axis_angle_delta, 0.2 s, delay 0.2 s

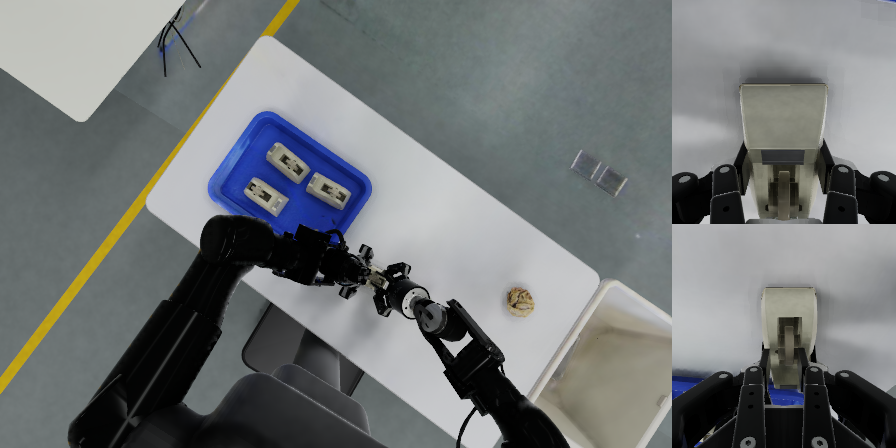R 276 -3 71, -5 42 -91, -99 -15 -1, 28. L 266 31 28, 5 -34 -94, 99 15 0, 50. Camera 306 148 1003, 3 2 -100, 56 -83 0

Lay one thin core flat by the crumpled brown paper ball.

right position: -0.4 0.1 -0.8; rotation: -0.14 0.98 0.13 0.6; gripper: 2.7
left position: 0.0 0.0 0.0; rotation: -0.65 0.68 -0.34 0.1; gripper: 0.9
